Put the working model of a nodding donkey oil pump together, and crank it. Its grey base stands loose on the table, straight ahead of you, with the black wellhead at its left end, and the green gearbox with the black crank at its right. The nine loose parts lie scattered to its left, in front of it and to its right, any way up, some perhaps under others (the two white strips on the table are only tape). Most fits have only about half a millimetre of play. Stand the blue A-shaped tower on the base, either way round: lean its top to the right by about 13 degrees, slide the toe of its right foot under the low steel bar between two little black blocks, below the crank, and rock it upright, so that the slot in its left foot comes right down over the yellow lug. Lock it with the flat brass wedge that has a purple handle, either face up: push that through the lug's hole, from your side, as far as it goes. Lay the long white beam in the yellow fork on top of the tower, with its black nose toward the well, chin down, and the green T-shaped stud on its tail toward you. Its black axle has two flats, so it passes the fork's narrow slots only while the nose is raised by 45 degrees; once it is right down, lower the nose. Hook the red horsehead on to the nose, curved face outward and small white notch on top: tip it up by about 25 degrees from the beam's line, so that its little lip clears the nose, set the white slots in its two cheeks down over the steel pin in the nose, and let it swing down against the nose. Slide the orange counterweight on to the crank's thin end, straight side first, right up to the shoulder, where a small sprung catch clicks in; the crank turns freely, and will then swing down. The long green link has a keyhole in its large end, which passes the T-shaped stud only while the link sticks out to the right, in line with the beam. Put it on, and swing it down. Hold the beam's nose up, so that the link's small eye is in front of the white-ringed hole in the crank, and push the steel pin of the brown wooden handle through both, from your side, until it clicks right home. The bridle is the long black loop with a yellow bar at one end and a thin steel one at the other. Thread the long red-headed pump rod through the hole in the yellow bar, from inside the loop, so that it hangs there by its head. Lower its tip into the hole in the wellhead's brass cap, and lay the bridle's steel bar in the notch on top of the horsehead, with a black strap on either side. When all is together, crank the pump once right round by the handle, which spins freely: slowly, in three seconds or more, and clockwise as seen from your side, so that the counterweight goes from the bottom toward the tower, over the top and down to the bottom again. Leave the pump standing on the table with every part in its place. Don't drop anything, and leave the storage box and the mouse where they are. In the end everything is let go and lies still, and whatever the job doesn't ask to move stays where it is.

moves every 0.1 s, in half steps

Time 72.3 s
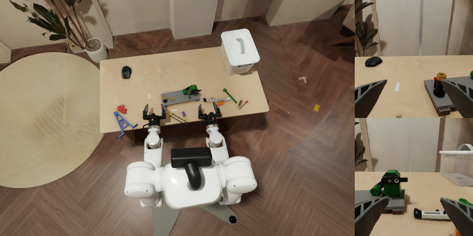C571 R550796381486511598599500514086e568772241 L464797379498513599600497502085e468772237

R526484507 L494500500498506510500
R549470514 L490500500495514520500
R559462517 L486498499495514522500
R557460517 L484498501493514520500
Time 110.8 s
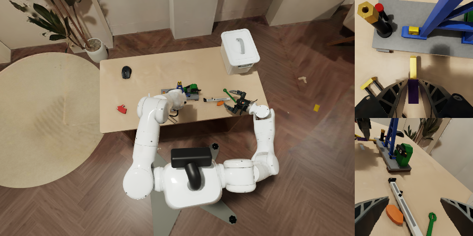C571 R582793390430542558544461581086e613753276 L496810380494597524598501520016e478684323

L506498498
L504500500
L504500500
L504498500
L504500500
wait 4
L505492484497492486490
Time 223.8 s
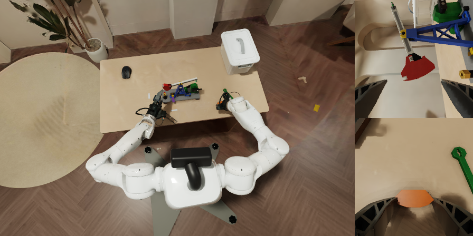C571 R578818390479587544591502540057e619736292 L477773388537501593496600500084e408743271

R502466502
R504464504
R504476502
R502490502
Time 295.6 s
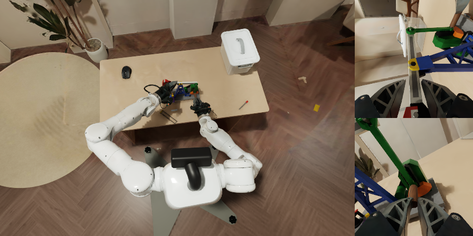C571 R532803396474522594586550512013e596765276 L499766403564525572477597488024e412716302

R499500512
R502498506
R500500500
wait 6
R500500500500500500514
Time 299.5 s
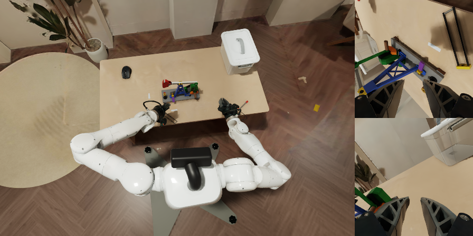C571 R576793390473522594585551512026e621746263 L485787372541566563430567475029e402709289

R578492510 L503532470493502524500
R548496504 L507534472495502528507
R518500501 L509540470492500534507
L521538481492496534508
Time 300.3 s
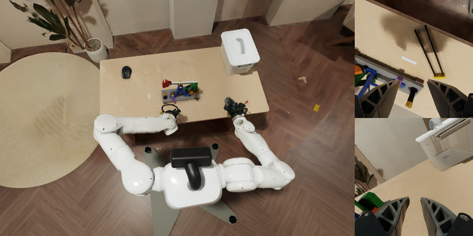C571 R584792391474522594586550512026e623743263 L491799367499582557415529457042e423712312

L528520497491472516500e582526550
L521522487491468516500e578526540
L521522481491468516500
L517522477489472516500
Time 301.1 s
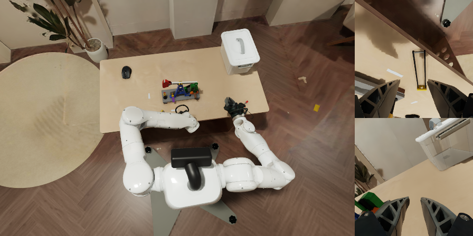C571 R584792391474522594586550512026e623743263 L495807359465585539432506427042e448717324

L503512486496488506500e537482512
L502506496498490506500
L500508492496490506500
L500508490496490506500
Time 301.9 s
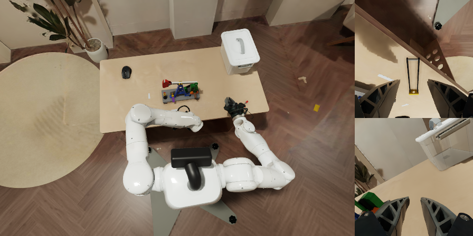C571 R584792391474522594586550512026e623743263 L496809357458585533439501421042e456714326

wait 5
L490520508
L481538517
L473542517
L477536513498498502500
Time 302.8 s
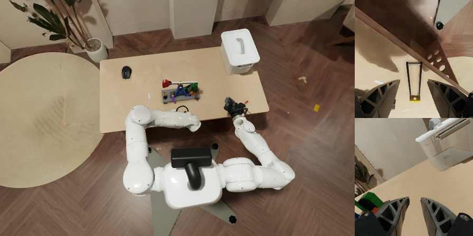C571 R584792391474522594586550512026e623743263 L494814359459585533438501421042e455717325

L482526509e504506500
L486520509e504502500
L492508510
L496504504
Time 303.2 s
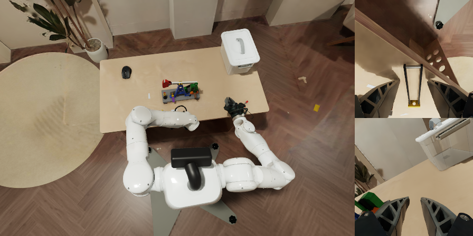C571 R584792391474522594586550512026e623743263 L491818361458585532439500421042e456718325

L498502500500500500460
L498502500500500500460
L498500502500500500471
L498500502500500500477
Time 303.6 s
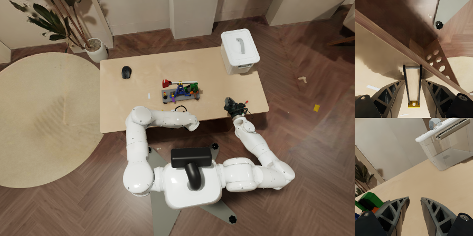C571 R584792391474522594586550512026e623743263 L491818361458585532438500421023e455718325

L498488500500500500477
L498476500500500500477
L500466502
L502466502
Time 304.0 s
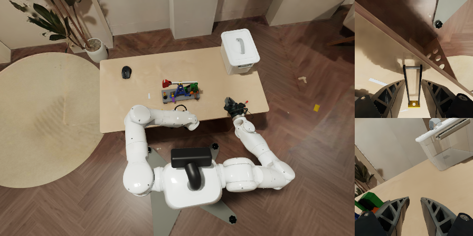C571 R584792391474522594586550512026e623743263 L491815360458585532438500421023e455716325

L502478502
L502490500e506484502
Le506488502
L500496502
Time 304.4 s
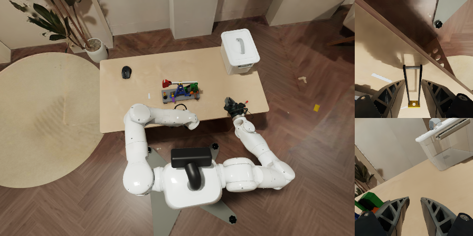C571 R584792391474522594586550512026e623743263 L491812361458585532439500421023e455713326

hold
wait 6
R506504500499488488500
R514506501499476476500
R522504503499474472500
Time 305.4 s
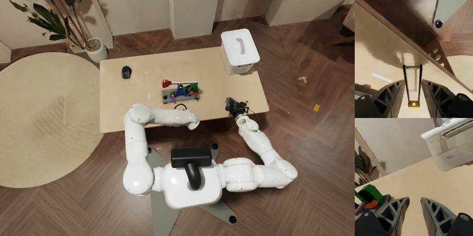C571 R585793391468525591588543519026e625740264 L491812361458585532438500421023e455712326

R520508503497476472500
R520508503497474472500
R520506503497474472500
R522506503497474470500
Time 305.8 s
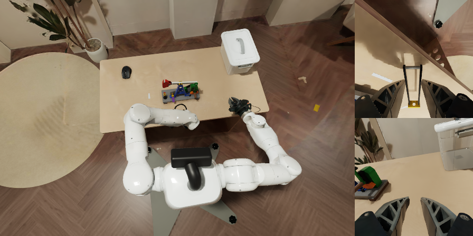C571 R589795391457535583590525536026e627735268 L491812361458585532438500421023e455712326

R520506503499474472500
R522506503499476472500
R520508503497476472500
R520504503497474472500
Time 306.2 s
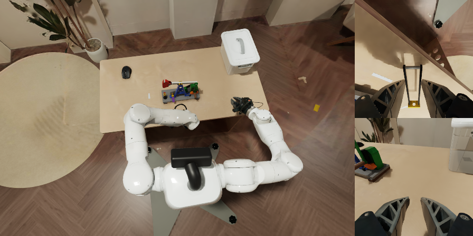C571 R593797390449547572583506555026e628732273 L491812361458585532438500421023e455712326

R520504503499474472500
R522504505499474472500
R520506503497474472500
R518504505499476474500
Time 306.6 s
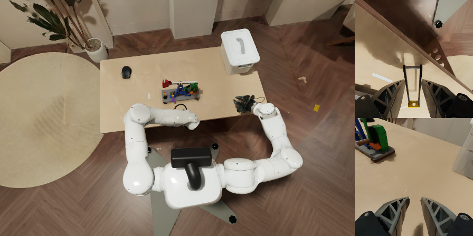C571 R597798390447558562572492569026e628730277 L491812361458585532438500421023e455712326

R516506505499474474500
R516506505497474472500
R516504507499474472500
R514504505499474474500
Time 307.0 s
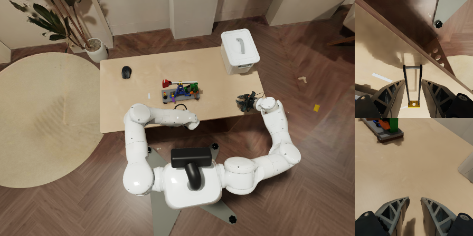C571 R601799390450570551555480581026e626729283 L491812361458585532438500421023e455712326

R514506505497474474500
R516504505497474474505
R514504505499474474505
R516506505499472472500
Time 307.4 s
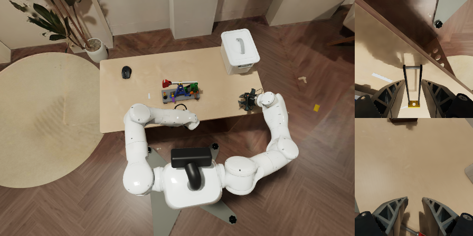C571 R605801390456580541534473590030e624729289 L491812361458585532438500421023e455712326

R514506505499472472500
R514504505499474474500
R514506503497474474500
R514506503497472472500
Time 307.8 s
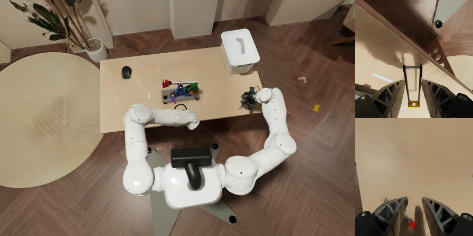C571 R609803390466589532509470595030e622727294 L491812361458585532438500421023e455712326

R514504505497472472500
R514504505497472474500
R514506505499472474500
R514506503499474472500
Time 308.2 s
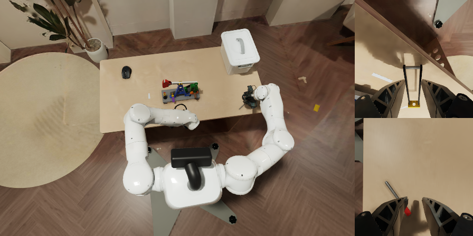C571 R614804391482595524482473594030e620726299 L491812361458585532438500421023e455712326

R514506503497472472500
R510504504497470474500
R512506505497472472500
R514506503497474472500
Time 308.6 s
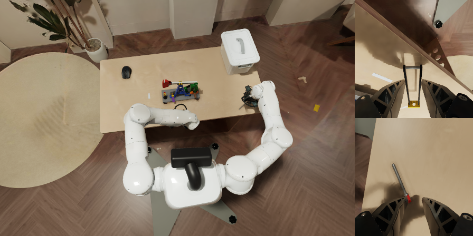C571 R619805391498598520459481589030e618725301 L491812361458585532438500421023e455712326

R510506502497472474500
R510506502499474476500
R508504502499476478500
R504504502499480482500
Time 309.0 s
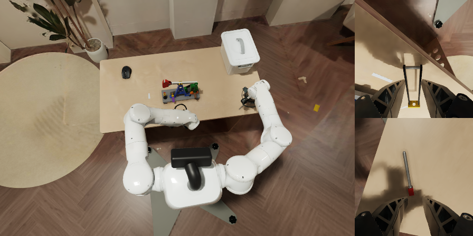C571 R622806391512597520442491581030e618725302 L491812361458585532438500421023e455712326

R504502504499482482500
R506504504497480482500
R504504504499480484500
R500502502500488492500e498510498
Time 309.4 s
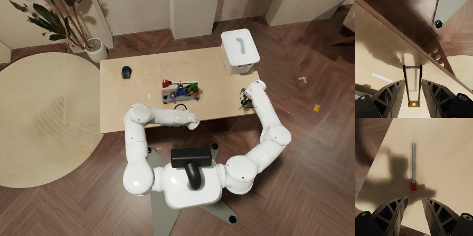C571 R624807391521596521432499574030e617725303 L491812361458585532438500421023e455712326

R496502500e498510498
R494502502
R494500502
R496500502
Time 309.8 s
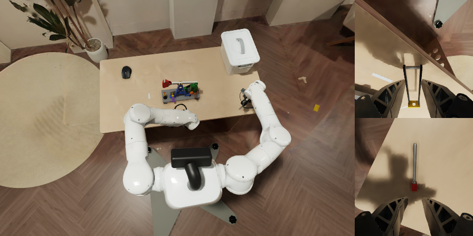C571 R624807391521596521432499573030e617726302 L491812361458585532438500421023e455712326

R496500502
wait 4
R504526506500500498500
R510548510
R510550502
R514536501
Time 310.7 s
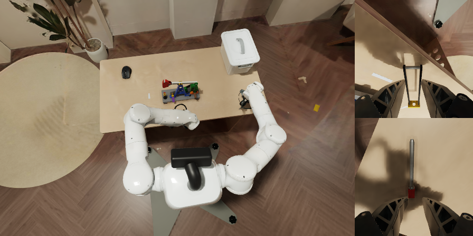C571 R625814394521595521431499572030e614729305 L491812361458585532438500421023e455712326

R512532503
R508522500
R504510496
R504502498
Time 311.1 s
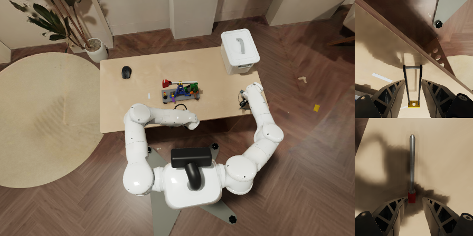C571 R625818394521595521431499573030e612730306 L491812361458585532438500421023e455712326

R504500498500502498470
R502500498498502498470
R502502498498500500484
R500502498500500500491
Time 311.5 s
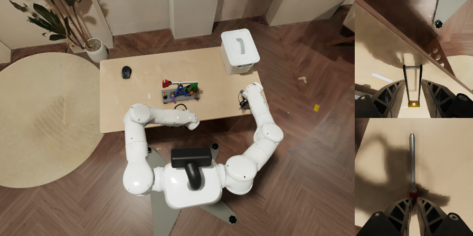C571 R626817394522595521432500573010e612730307 L491812361458585532438500421023e455712326

R502500498500500500491
R502502498500500500491
hold
hold
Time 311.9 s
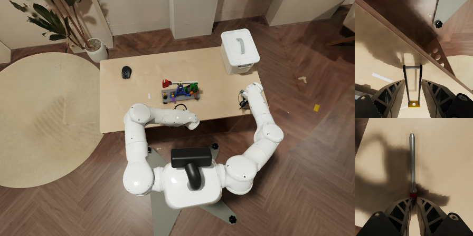C571 R626817394521595521431499573010e612730306 L491812361458585532438500421023e455712326

R502488498
R502476498
R500466502
R498462508
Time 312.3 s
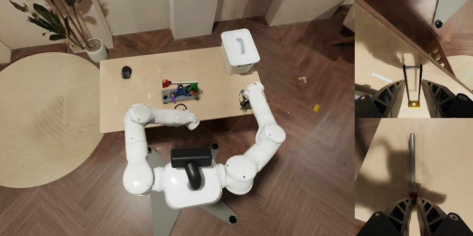C571 R626814393522596520432501573010e613729305 L491812361458585532438500421023e455712326

R498474508
R500486506
R498494504
R500494504
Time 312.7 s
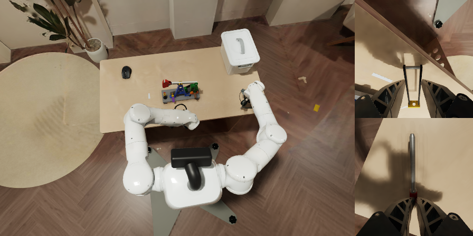C571 R626812393522595520432500573010e614728305 L491812361458585532438500421023e455712326

R500494504
R500494504
R500494504
R500496504
hold
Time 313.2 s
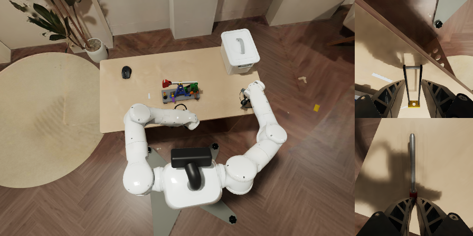C571 R626811394522595521432500573010e614728305 L491812361458585532438500421023e455712326

hold
hold
R472486495512490505491 L500480502495496486490
R446472491524480509491 L500460504489492471490
R461482486516486505491 L500464508493492480490
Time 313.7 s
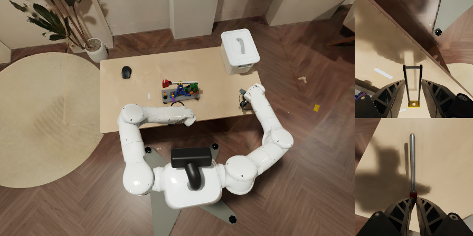C571 R620808393517594531427490568010e620726298 L491808361467590527441503419023e446710324

R457484486516486505491 L504464506493494480490
R443474487524480507491 L504458502487494471490
R463482486516484505491 L500464510495494480490
R457484486516484507491 L502464508495492478490
